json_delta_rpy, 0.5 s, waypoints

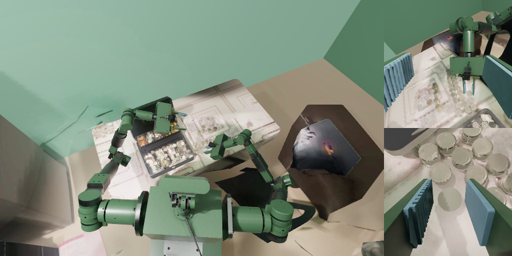R 465 -107 29, 16 59 -79, 97 -25 1, 31. L 462 37 344, 13 -92 -38, -96 -2 -30, 70. Camera -160 -31 1245, 54 2 -84, 6 -100 1

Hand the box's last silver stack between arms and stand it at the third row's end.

{"right": {"position": {"x": -18.2, "y": -57.6, "z": 87.4}, "rotation": {"roll": 0.2, "pitch": -0.2, "yaw": 0.2}, "grip": 0.81}, "left": {"position": {"x": -1.4, "y": -2.2, "z": -5.0}, "rotation": {"roll": 0.1, "pitch": 0.5, "yaw": -0.3}, "grip": 0.81}}
